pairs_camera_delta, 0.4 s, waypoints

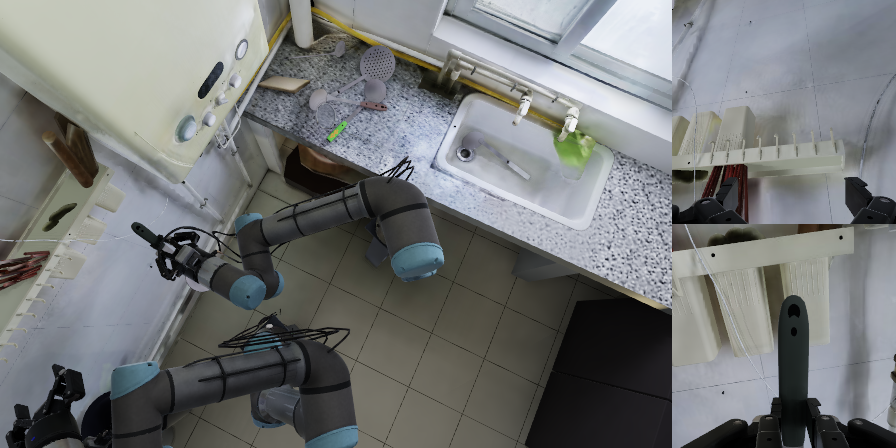R -452 50 1125, -84 -36 41, 50 -81 31, 23. L -557 304 826, -62 -40 67, -65 74 -15, 88. Camera 1764, 0 -20 -98

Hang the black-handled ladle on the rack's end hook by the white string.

R: position x=-102 y=+68 z=-40 rotation rx=+11.6 ry=-4.7 rz=-2.6 grip=-23
